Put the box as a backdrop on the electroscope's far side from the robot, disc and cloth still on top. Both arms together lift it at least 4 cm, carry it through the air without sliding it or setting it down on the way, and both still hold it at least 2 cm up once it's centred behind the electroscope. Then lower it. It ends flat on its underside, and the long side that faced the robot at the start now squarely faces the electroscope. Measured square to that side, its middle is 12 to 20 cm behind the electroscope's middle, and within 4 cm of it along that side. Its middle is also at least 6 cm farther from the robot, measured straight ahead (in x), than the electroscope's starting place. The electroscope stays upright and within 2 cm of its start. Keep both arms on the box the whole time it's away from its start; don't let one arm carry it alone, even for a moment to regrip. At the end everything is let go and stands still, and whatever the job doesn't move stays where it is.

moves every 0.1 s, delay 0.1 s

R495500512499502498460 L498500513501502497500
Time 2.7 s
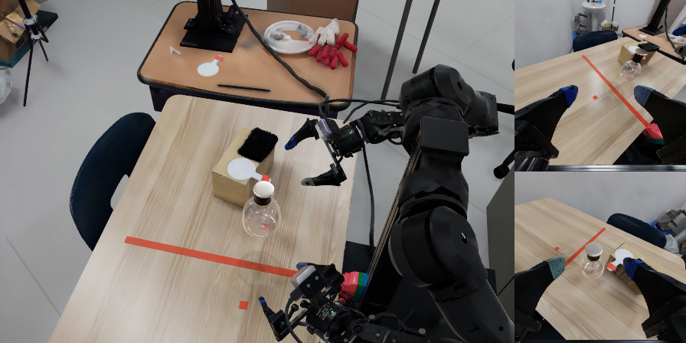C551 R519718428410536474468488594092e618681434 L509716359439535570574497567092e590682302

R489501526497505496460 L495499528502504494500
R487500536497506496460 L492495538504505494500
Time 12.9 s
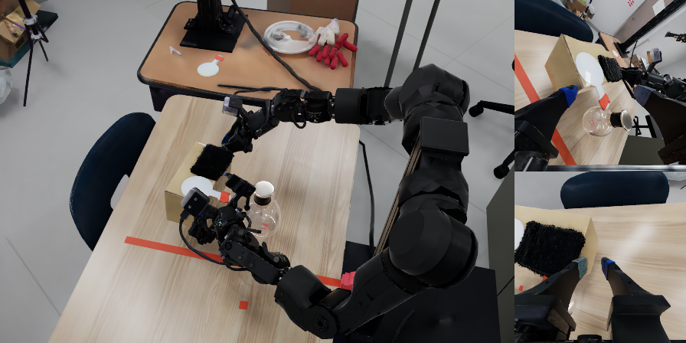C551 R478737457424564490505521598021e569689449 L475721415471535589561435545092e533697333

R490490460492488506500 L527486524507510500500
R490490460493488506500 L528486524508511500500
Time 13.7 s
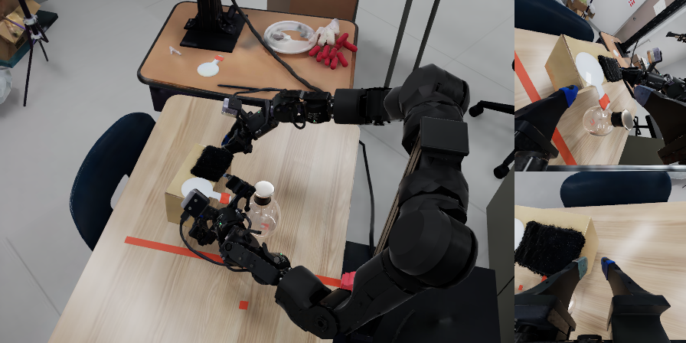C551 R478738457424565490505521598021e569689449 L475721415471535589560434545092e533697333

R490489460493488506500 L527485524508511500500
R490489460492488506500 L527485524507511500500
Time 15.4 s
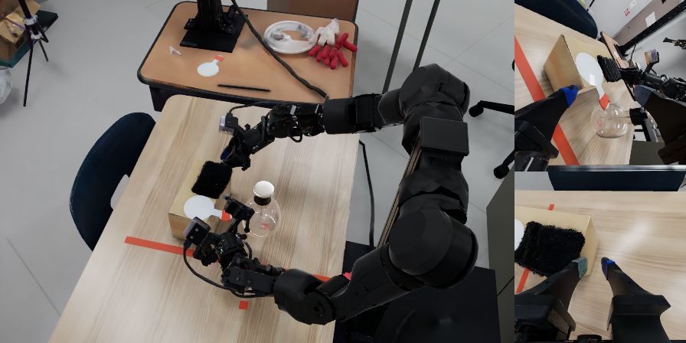C551 R477750456427568493503514599021e563690445 L475737413470527592556427540092e532696339

R502503498499498499500 L505503500498503500500
R504503504500499499500 L501504496498501500500
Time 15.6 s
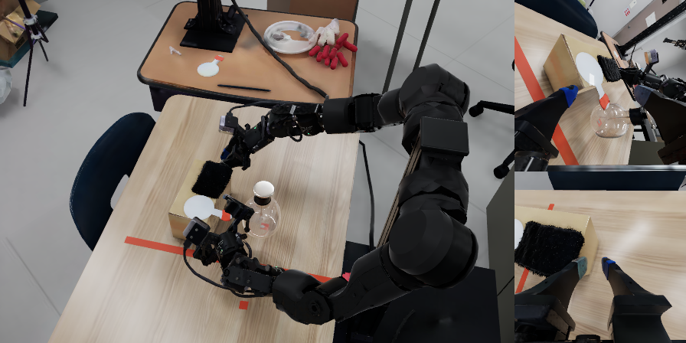C551 R477750456427568492503514599022e562690445 L475737412471527592556427540092e532696339

R506500508 L500501490
R507497511 L500499486
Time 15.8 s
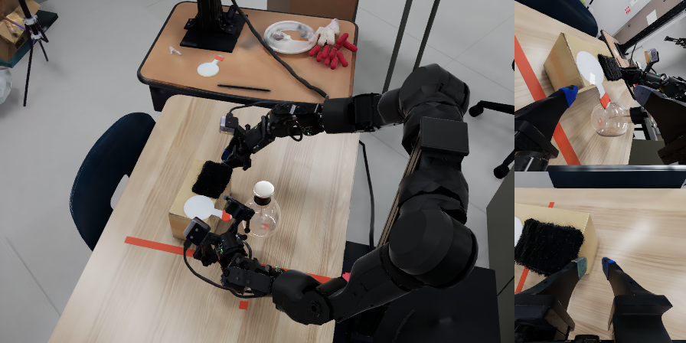C551 R477751456428569491502514599023e562690445 L475737412472528592556428540092e532696338

R507496512 L500498486
R506495510 L502500489
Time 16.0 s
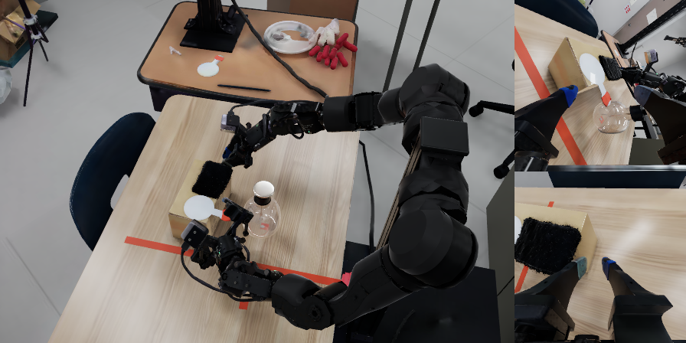C551 R478750459428569492502514599023e563690446 L474736409472529592557428540092e532696336

R506495507 L503499492
R505495506 L503498493
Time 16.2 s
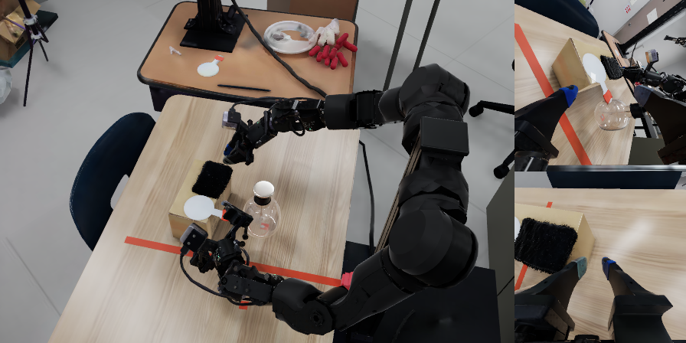C551 R479749460428569491502514599023e564689447 L474736407472528592557428540092e532696334

R506496506 L502498493
R506495505 L502498493
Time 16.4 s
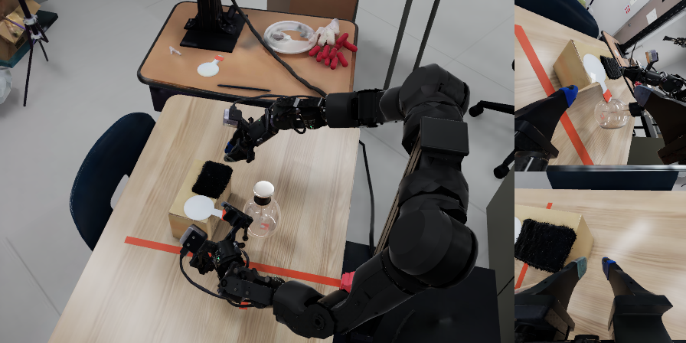C551 R480748461428569491502514599023e564689447 L474735406472528592557428540092e532696333

R506495506 L502498493
R504497504 L503500495
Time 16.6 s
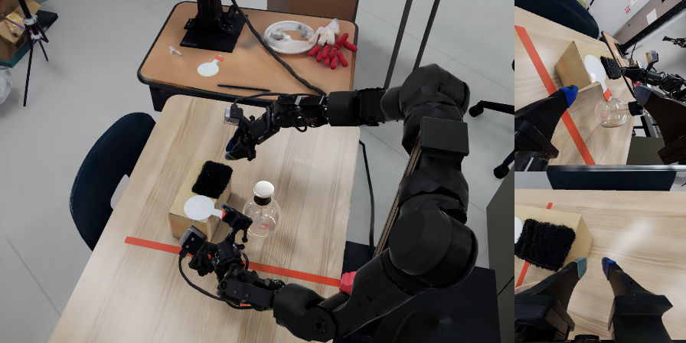C551 R480747461428569491502514599023e565689448 L474734405472528592557428540092e533696331

R503499502 L503501498e506504501
R502500501 L503502500e505504503
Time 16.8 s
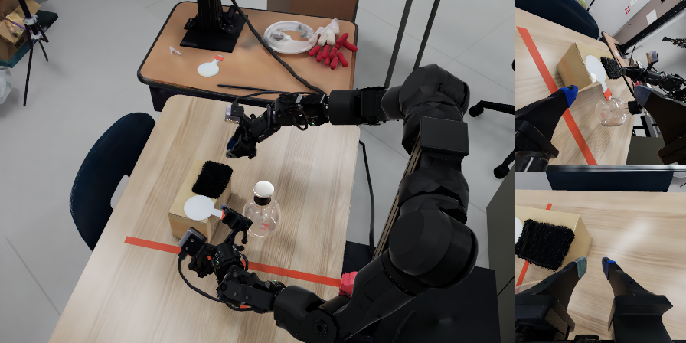C551 R481747462428569491502514599023e566689448 L473734403471529591557429541092e533696331

R502500501 L504500502
R502499501 L506501504
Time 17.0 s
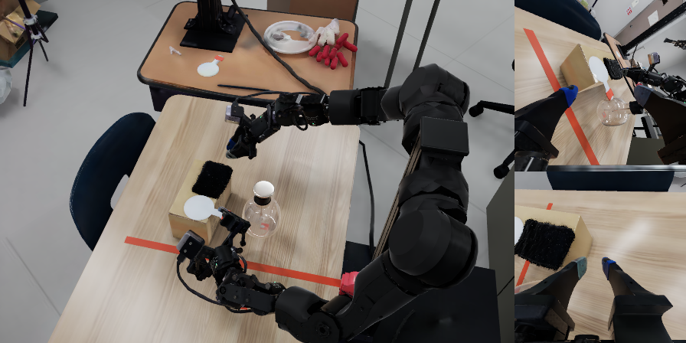C551 R481747462428569491501514599023e566689448 L473734402470529591556428541092e534697331

R502499501 L506501504
L503501503
